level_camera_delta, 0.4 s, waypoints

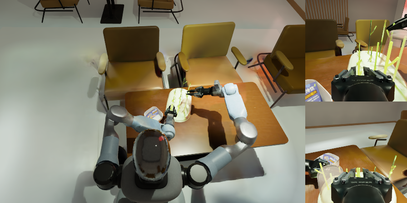R 278 1056 800, -85 46 26, 29 0 96, 21. L 169 1158 749, 19 34 92, 98 0 -20, 22. Camera 1234, 1 83 56, 100 -1 0

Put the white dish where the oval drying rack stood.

R522484492500500500502 L492484471499502501501
